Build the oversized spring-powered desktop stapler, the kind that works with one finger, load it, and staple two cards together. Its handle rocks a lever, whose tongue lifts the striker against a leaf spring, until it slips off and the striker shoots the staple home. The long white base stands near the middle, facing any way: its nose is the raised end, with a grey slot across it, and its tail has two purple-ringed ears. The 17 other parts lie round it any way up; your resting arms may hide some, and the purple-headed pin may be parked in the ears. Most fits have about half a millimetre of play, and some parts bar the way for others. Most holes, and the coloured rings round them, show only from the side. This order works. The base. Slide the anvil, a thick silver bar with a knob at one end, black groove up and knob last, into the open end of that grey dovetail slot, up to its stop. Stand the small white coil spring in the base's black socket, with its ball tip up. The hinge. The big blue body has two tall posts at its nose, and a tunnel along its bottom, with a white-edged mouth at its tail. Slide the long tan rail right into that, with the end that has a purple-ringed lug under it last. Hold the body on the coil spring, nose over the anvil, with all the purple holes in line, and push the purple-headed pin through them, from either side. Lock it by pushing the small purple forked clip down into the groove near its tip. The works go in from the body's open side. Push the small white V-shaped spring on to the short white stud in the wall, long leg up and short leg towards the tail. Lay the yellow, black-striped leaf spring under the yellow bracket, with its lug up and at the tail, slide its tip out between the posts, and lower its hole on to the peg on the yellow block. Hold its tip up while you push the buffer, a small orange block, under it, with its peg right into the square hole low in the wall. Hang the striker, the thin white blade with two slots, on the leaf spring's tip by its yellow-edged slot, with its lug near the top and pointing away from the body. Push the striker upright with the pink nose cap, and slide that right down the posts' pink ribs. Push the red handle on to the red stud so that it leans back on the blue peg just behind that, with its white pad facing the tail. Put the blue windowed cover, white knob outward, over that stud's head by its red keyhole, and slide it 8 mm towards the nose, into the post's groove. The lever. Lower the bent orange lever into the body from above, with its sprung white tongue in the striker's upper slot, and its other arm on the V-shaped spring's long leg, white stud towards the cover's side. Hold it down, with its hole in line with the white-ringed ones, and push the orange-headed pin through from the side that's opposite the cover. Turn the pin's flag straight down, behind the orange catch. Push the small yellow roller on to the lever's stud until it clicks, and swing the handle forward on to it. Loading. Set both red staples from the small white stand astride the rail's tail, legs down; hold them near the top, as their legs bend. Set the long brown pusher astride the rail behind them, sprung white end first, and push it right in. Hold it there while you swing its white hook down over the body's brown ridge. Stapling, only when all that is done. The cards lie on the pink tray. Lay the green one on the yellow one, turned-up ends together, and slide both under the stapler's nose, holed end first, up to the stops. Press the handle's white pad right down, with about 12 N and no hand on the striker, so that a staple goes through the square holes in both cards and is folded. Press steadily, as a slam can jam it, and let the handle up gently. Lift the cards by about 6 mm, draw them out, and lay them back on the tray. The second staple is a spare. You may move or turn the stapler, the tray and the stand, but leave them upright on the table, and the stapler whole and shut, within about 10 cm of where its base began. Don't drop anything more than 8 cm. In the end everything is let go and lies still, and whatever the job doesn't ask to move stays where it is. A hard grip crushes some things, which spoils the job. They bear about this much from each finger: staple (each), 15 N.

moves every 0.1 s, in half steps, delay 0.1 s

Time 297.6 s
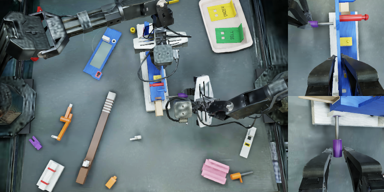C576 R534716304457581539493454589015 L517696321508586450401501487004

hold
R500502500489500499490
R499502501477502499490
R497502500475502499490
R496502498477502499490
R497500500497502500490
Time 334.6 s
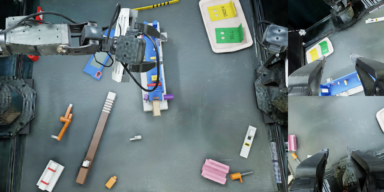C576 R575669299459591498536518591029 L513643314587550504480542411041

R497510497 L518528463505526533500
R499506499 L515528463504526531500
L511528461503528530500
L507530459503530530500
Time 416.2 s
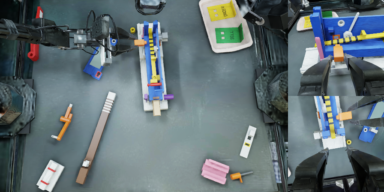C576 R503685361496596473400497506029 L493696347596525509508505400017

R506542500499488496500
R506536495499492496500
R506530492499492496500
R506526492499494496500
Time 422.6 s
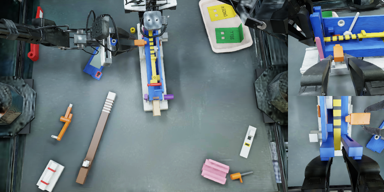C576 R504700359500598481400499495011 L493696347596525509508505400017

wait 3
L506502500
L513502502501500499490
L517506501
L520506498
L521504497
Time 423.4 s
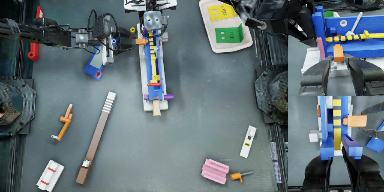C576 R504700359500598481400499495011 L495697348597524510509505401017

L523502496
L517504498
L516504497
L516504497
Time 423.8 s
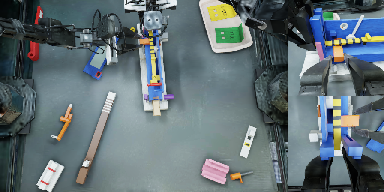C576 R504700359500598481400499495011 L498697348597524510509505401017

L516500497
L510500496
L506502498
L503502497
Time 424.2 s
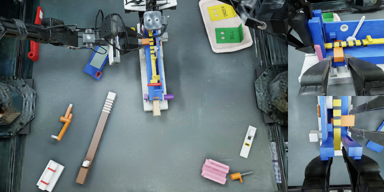C576 R504700359500598481400499495011 L499697348597524510508506401017

L504500496
L503500495
L503500495
hold
hold
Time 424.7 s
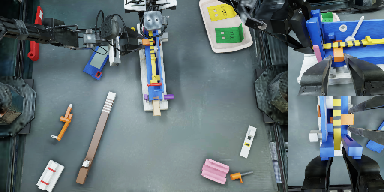C576 R504700359500598481400499495011 L499697347597524509508506400017

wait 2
L503500500
L506502500
L507502499
L508500500
L510500502
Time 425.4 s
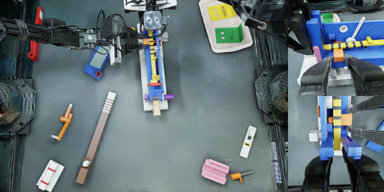C576 R504700359500598482400499494011 L500697348597524510508506401017

L511502501
L513504499
L513504496
R497500497 L514502498
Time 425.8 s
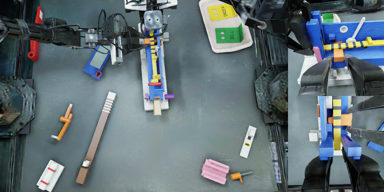C576 R505700360501598482400500495011 L501697348597524510508506401017

R496500496 L514504498
R495500494 L513502496
R495500494 L510504494
R493502493 L510502494
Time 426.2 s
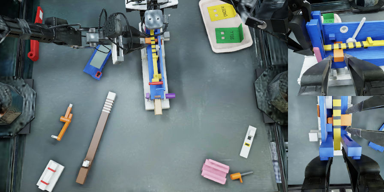C576 R505700360501598482400500495011 L502697349596524510509506401017

R493500493 L510502494
R493502493 L510502494
R493502493 L509502492
R493500493 L509502492
R493500493 L509502492
R493500493 L510502494
R492500491 L509502492
R493500493 L510502494
R493500493 L512502492
R493500493 L509504492
R493500493 L509504492
R493500493 L509502492
R494502490 L509500492
R492502491 L509500492
R492502491 L509502492
R493500493 L510502491
R492500491 L510500491
R493500493 L510500494
R493500493 L509502492
R493498493 L504502496
R492496491 L500502497
R493498493 L496502498501502499490
R492500491 L493502498
R493498493 L494502500
R493498493 L494502500
R493498493 L496502498
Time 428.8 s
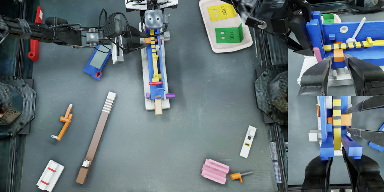C576 R505700360501598482400500495011 L502697349597524509508506401017

R493498493 L496502498
R495498494 L495504497
R495498494 L496500498
R495498494 L496502498
R495498494 L496502498
R496498496
R496498496
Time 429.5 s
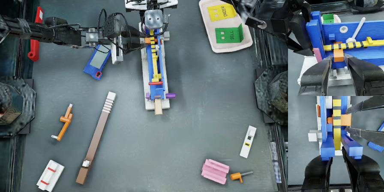C576 R505700360500598482400499494011 L501697349597523509508506401017

R496498493
R498498494
R498498494
R498500494
R499498493
R498500494
hold
hold
R499498496
hold
R499498496
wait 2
L500502497
L500502494
L502506496
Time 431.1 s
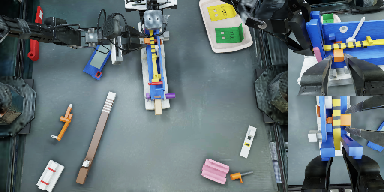C576 R505700360500598482400499495011 L501697348597523510508506401017

L503506497
L503506497
L506506498
L509504498
L513504496
L513506496
L511504498
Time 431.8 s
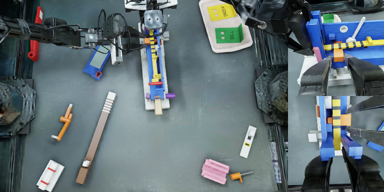C576 R505700360500598482400499495011 L501697348597523510509506401017

L511504498
L511504498
L511504498
L509506498
L511504498
L511504498
L511504498
L511506498
L510506496
L511504498
L511504498
L511504498
L510504496
L511504498
L511506498
L511504498
L506500500500500500514
L501498501500500500507
L500496503500500500505
hold
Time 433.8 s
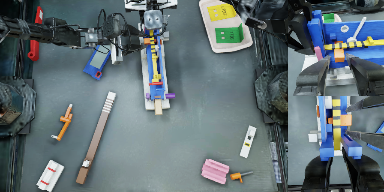C576 R505700360500598482400499495011 L501697349597524510509506401024

hold
L503496500
L501494501
L501494501
L501494501
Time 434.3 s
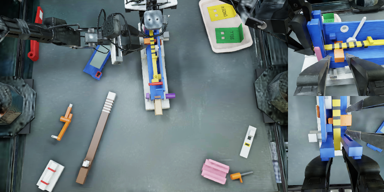C576 R504700360500598482400499495011 L501697349597524510509506401024

L501494501
L503494500
L501494501
L501496501
L501494501
L503494500
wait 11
L500496497
L502492493
L498496494
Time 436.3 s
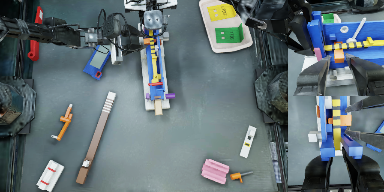C576 R504699360500598481400499495011 L501696348597523510509506401024

L496500496
L496504498
L495508497
L496506498
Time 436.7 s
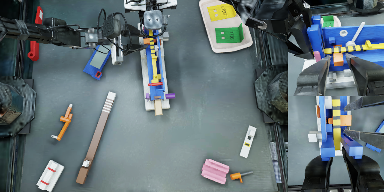C576 R504699359499598481400498494011 L501695348597523510509506401024

L496506498
L495506497
L496506498
L497506497
L497504497
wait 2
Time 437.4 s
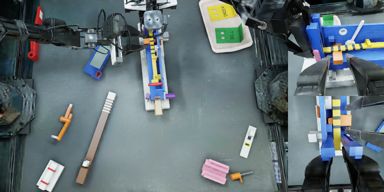C576 R504699359499598481400498494011 L501696347597524510509506401024

hold
hold
L500502500500500500476
L500500500500500500476
L500500500500500500484
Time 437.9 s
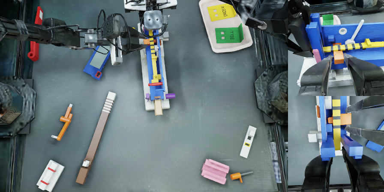C576 R504699359499598481400498494011 L501696347597524510509506401017

L501498499500500500484
L500500500500500500484
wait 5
L500502500499504499490
L500502500497506500490
L503504503
L507502505
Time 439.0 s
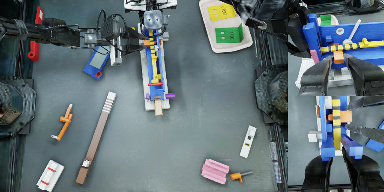C576 R504699359499598481400498494011 L501696346597524507506506400017

L508502506
L509502508
L514502506
L514504506
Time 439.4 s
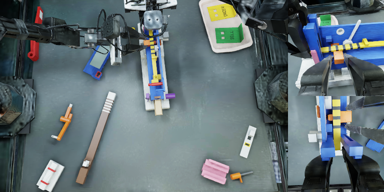C576 R504699359499598481400498494011 L501695347597524507506506400017

L514502506
L511502503
L510502502
L508504503
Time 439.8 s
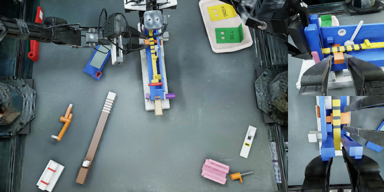C576 R504699359499598481400498494011 L502695347597524508506506400017

L508502503
L505504503
L503502500
hold
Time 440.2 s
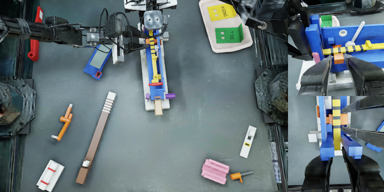C576 R504699359500598482400499494011 L503696348597524508507505400017

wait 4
L503500503499504499490
L504500504499506499490
L505500503500502497490
L507498502501496499490
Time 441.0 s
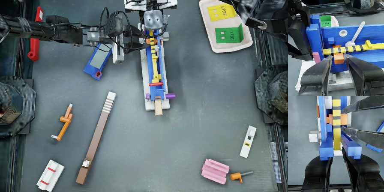C576 R505699360500598482400499494011 L503696348597523506505504400017

L507498502501494499490
L506500500
R496500498 L506500500500506500490
R495500497 L504502499499514501490
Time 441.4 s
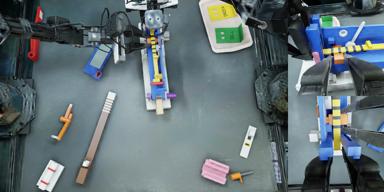C576 R505699360501598482400500494011 L504696348597523507506504400017

R495502497 L504502499501514501490
R495502497 L504502496503508500490
R492502494 L507498496501498499490
R492500494 L506496498501490499490
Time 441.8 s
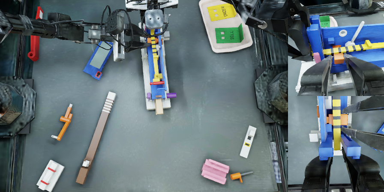C576 R505699360501598481400500495011 L504696349597523503502504400017

R492500494 L503498497501494499490
R491500492 L502500496
R489500491 L499498496
R489500491 L499500496
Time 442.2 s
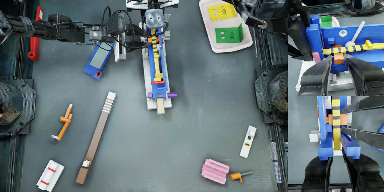C576 R506699361501598482400500495011 L504696349597523506505504400017

R489500491 L499498496
R488500492 L499500496
R489500491 L500498494
R488500492 L499498496
R488500492 L500500494
R491498492
R489500491 L499498496
R488500492 L499498496
R489500491 L499498496
R489500491 L500498494
R489500491 L499498496
R489500491 L499498496
R489500491 L499498496
R491500492 L499500496
R488500492 L499498496
R488500492 L499500496
R491500492 L499498496
R488500492 L499498496
R489500491 L501498499
R489498491 L503498500
R489500491 L506498500500498500490
R488500492 L509498498501494499490
R491500492 L509500498
R488498492 L509500498
R487500488 L504500496500508500490
R485498489 L504500496501516501490
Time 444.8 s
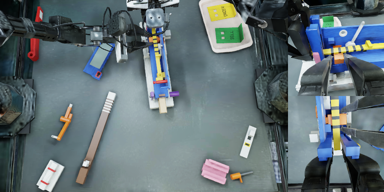C576 R506699361502598482400501495011 L505696349597523508507504400017

R487498488 L506498495501514501490
R487498488 L507498493503510500490
R484498488 L507498493501500499490
R484498488 L506496495501492499490
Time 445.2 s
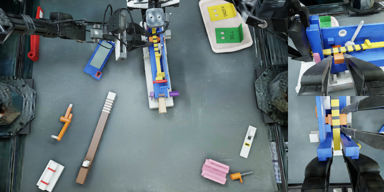C576 R507700361502598482400501495011 L505696350597523504503504400017

R484500485 L504498496501494499490
R482498486 L502500496500500500490
R483498483 L500498494
R483500483 L502498496
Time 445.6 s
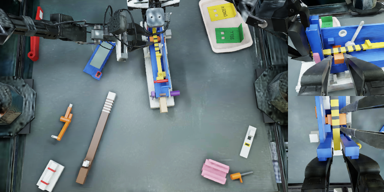C576 R507700362502598482400501495011 L506696350597523506505504400017

R483498483 L502498493
R483500483 L503498495
R483498483 L503498495
R482498486 L502500493
R482498486 L502500493
R482500486 L503498495
R483498483 L502498493
R483498483 L503500495
R483500483 L502498493
R483500483 L503498495
R484498485 L502498493
R484500485 L502500493
R483498483 L502498493
R483498483 L503502497497500500490
R483498483 L503504500494500500490
R482498486 L506502500496498498490
R483500483 L508502500497494500490
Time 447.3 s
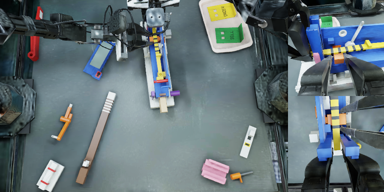C576 R507700362502598482400501495011 L506696350597523506505503400017

R484500485 L508502500499494499490
R483498483 L507504499
R481498482 L506504498499506501490
R481498482 L504504499499514501490
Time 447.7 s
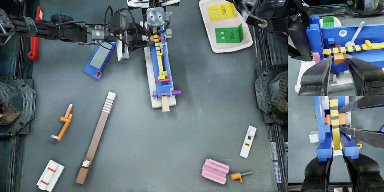C576 R507700362502598482400501495011 L506696350597522507507502400017

R481498482 L507504496500514503490
R479498479 L509504495501508501490
R477498477500496506490 L507502493501498501490
R477498477 L507502493501490499490
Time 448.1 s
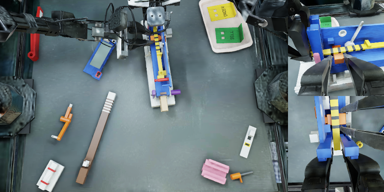C576 R508700363502598482400502496011 L507696351597523503503502400017

R476498476 L506502492500494500490
R476498476500498506490 L502504493499500501490
R475496474500498506490 L502504493
R475498474500498506490 L500502494
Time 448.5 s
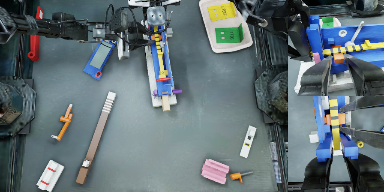C576 R508700363503598482400502496012 L507696351597522506505502400017

R475496474500498506490 L500502494
R475498474500498506490 L502502493
R475496474500498506490 L502504493
R475498474500496506490 L502502493
R476498476500496506490 L502502493
R475498474500498506490 L502502493
R475498474500498506490 L502504493
R475498474500496506490 L502504493
R475498474500496506490 L500504492
R476498476500498506490 L502502493
R475496474500496506490 L502502493
R475498474500496506490 L496504496
R475498474500496506490 L492506497
R476498476500498506490 L492508497
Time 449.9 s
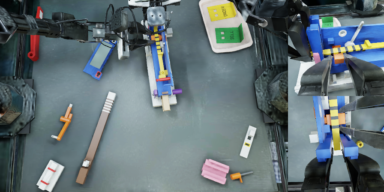C576 R508700363503598482400502496012 L507696351597522505505502400017

R476498476498498504490 L493508495
R477498475500496506490 L496506496
R476496476500496506490 L497506497
R476498476500496506490 L500508497
R475498474500496506490 L506508498
R476498476500496506490 L511508498
R476496476500496506490 L513508496
R475498474500496506490 L513506496
